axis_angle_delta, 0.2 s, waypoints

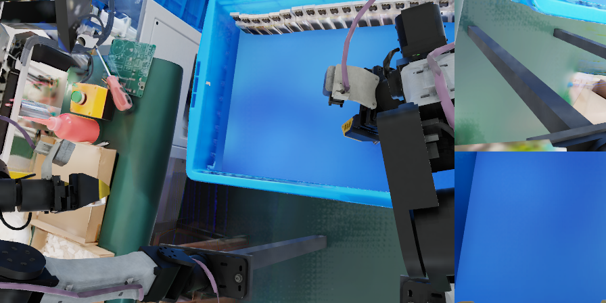R 303 -44 175, -5 77 -63, 99 -6 -15, 53. L 137 403 307, 8 -42 -90, 14 -89 43, 80. Camera 147 -192 882, 11 48 -87, 6 -88 -47

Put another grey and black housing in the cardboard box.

right position: 2.3 -7.1 -1.2; rotation: -0.88 -0.18 -0.44 13.4; gripper: 5.4
left position: -2.3 7.0 3.5; rotation: 0.86 0.09 -0.51 19.1; gripper: 6.6
